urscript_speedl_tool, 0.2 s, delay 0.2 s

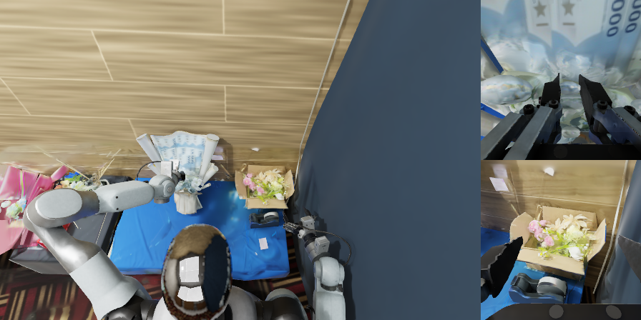R 263 983 502, -26 24 94, 96 -1 27, 92. L -267 1012 711, 2 69 72, 100 1 -4, 19. Camera 1286, 3 79 62, 100 -3 0

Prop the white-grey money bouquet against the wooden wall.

speedl(in_tool([0.000, 0.000, 0.000, 0.00, 0.00, 0.00]), a=5) # right
rq_move(0) # right
speedl(in_tool([0.017, 0.000, -0.005, 0.00, 0.00, 0.00]), a=5) # left
rq_move(235) # left
